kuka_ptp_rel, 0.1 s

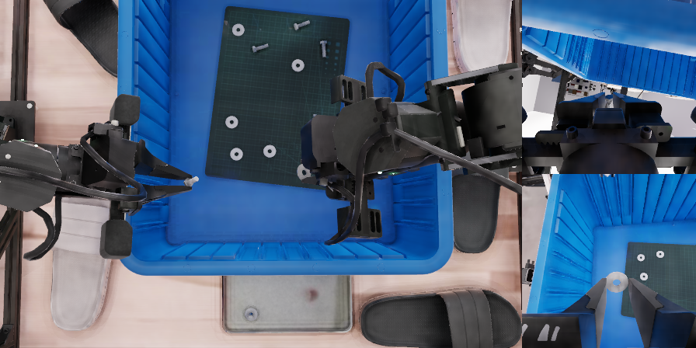R joints 10 88 86 -49 -2 13, -76 -55 258, -15 60 -78, 98 2 -17, 20. L joints -21 64 46 -9 -14 -19, -89 103 248, -8 -90 -43, 98 0 -18, 10. Camera -118 -7 861, 6 2 -100, 0 -100 -2

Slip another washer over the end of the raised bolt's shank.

R: GRIP(0.0)
L: PTP_REL {A1 1.52, A2 5.14, A3 2.17, A4 3.10, A5 1.35, A6 0.68}
L: GRIP(0.0)
